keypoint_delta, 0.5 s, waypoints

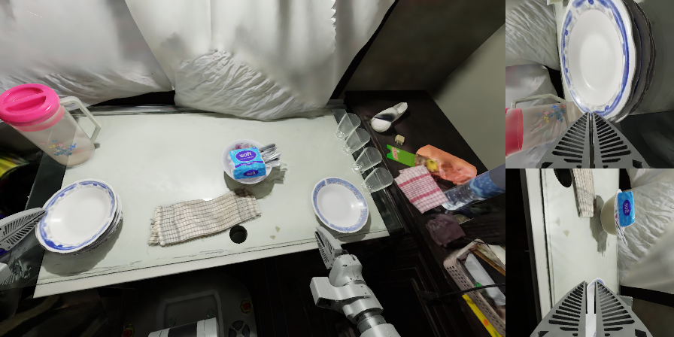R 300 644 162, -10 49 86, -5 -87 49, 14. L -500 658 192, 22 49 84, -12 87 -48, 3. Base. Camera 729, 12 86 50, 99 -14 0

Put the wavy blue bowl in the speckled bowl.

R268479556415496475408487476 L500500500499504498501496502 B500500500
